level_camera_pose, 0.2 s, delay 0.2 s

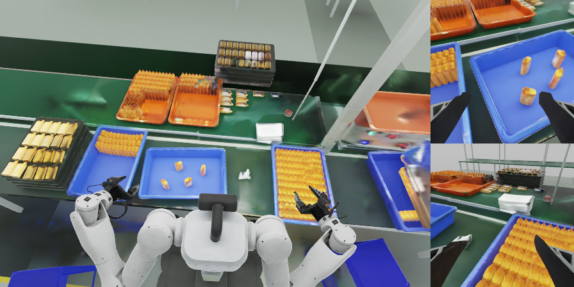R 437 1030 425, -31 29 90, 95 0 33, 82. L -371 1025 462, 33 59 74, 91 1 -42, 82. Camera 1273, 2 83 55, 100 -2 0
R609757356469529590595500533082 L407756365533559574591501458082

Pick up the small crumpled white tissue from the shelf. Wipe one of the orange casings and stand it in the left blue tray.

R601767367449540576578484560058 L419765369546569555578498437058
